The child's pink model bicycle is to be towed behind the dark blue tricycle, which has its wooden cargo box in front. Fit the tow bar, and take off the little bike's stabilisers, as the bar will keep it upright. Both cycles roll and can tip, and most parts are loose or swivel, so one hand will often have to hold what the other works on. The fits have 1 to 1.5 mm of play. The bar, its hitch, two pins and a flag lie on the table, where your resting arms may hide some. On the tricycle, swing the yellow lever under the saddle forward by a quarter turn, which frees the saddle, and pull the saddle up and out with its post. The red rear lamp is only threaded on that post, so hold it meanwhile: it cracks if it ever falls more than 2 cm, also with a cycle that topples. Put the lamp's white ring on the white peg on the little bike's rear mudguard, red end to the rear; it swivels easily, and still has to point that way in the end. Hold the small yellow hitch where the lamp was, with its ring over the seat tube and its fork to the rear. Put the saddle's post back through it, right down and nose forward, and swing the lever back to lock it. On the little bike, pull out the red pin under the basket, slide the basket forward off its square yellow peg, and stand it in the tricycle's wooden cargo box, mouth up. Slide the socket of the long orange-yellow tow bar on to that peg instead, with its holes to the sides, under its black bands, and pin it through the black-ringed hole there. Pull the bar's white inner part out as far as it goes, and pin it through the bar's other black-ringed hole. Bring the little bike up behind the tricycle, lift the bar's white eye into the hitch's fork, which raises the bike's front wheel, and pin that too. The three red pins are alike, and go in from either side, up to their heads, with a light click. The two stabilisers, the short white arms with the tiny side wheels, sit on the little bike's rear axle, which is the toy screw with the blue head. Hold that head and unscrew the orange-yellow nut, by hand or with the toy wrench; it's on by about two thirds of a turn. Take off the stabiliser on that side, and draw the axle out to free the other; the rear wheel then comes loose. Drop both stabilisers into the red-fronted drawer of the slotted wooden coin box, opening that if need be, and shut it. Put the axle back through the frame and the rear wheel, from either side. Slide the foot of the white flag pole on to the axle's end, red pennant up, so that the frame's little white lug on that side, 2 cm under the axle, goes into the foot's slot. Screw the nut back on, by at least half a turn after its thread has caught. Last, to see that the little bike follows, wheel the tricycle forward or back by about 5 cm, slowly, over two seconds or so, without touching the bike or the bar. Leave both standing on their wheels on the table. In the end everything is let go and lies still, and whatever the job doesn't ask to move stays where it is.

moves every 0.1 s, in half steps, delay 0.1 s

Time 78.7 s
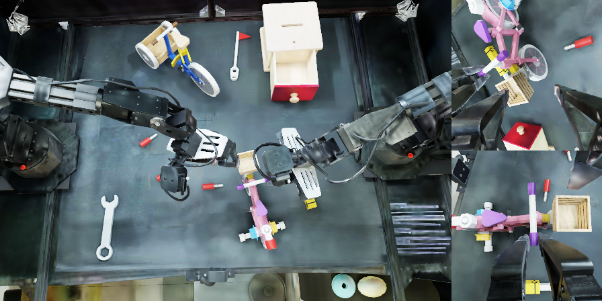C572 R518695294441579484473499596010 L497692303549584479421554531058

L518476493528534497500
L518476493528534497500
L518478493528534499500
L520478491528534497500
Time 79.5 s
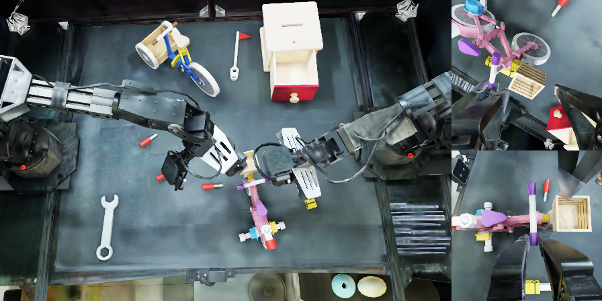C572 R518695294441579484473499596010 L502689305542591492444532576058

L518490493528532503500
L514494495528530505500
L510494490520522505500
L510494490520522505500
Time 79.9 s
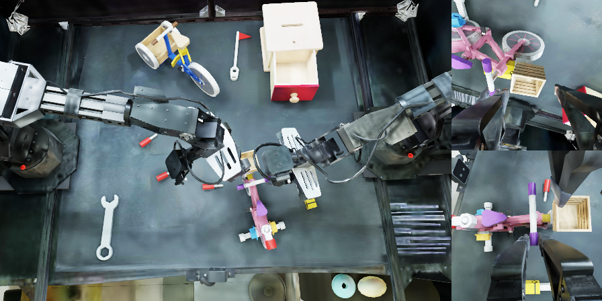C572 R518695294441579484473499596010 L505691306537593500459516590058

L512494491522524505500
L508494490518520503500
L506490490508510500500
L505484488
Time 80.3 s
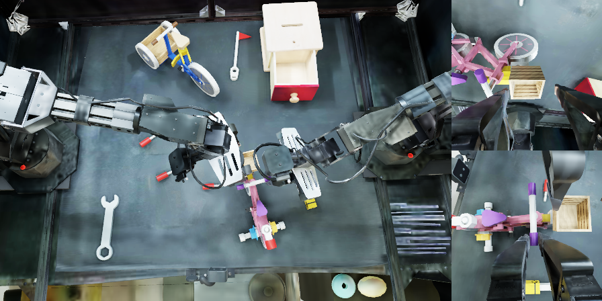C572 R518695294441579484473499596010 L506692306533594507470504595058

L504484490
L504484490
L505486488
L502488490
